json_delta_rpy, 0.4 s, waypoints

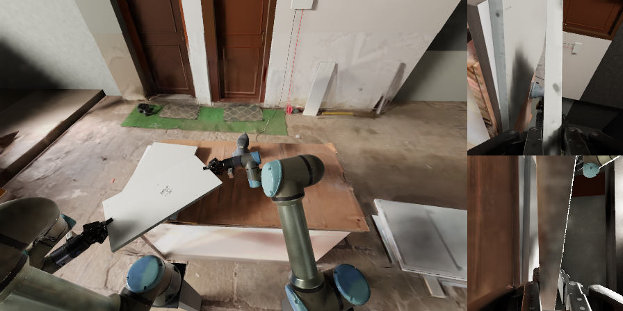R 541 230 116, -10 96 -25, 2 25 97, 24. L 212 633 112, 76 -64 -2, 13 12 98, 19. Camera -130 30 955, 69 4 -73, 4 -100 -1

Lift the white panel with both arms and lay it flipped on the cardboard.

{"right": {"position": {"x": -2.7, "y": -70.6, "z": 47.4}, "rotation": {"roll": -7.8, "pitch": 15.6, "yaw": -5.1}, "grip": 0.00}, "left": {"position": {"x": 26.7, "y": -50.8, "z": 48.5}, "rotation": {"roll": -9.6, "pitch": 13.9, "yaw": -2.8}, "grip": 0.00}}
